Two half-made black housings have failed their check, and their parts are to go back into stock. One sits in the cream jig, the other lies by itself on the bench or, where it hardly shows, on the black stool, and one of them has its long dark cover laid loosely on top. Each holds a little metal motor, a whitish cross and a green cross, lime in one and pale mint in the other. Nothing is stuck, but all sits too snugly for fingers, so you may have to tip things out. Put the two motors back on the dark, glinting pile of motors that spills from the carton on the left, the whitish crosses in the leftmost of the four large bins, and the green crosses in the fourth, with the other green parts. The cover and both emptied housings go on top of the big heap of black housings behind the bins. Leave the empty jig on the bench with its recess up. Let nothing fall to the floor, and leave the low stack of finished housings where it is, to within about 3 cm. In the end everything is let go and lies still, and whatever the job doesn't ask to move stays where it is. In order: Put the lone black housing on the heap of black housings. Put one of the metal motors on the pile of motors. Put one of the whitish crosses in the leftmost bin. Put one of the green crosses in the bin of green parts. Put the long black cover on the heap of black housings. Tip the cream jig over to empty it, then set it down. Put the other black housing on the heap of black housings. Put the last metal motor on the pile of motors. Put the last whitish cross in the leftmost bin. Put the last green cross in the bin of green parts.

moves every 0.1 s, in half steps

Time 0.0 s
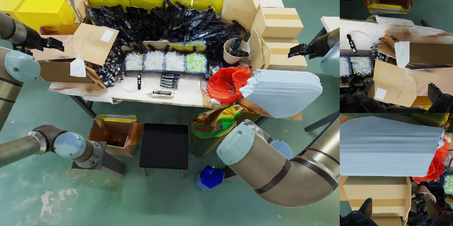C564 R638640382499588548400497504088 L370638393502587549400501503087

L503504508500504502500
L513516529501512510500
L530534557502526520500
L547554583503540530500
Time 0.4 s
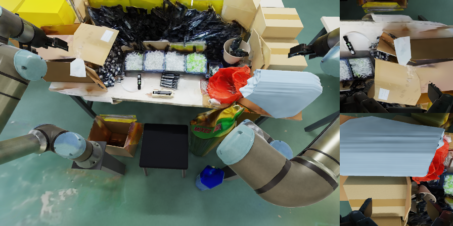C564 R638640382499588548400497504088 L372640397501587550401495510087

L561570598504550536500
L573582601505556542500
L581588596505558544500
L582588588505556544500
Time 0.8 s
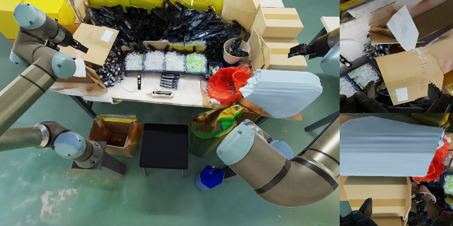C564 R638640382499588548400497504088 L387656417496585553417468545087

L578586574505552542500
L569576557504546538500
L555562540503536530500
L535538524502522518500
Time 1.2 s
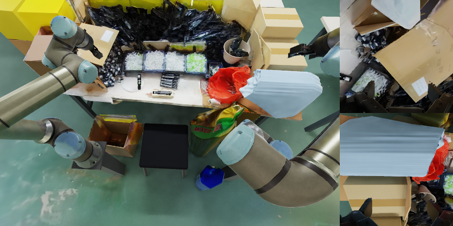C564 R638640382499588548400497504088 L398667426493582557439452563087

L517518510501510508500
L504506502
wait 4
L502504502500502502500
L511512507501508506500
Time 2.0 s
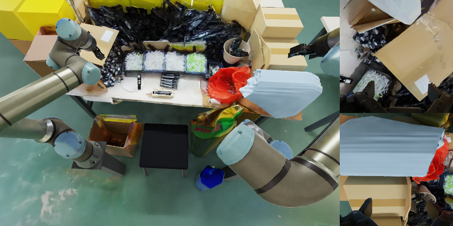C564 R638640382499588548400497504088 L400670428493582557444449565087

L524526514501516512500
L536540520502524520500
L547554523503530526500
L557564524503536532500
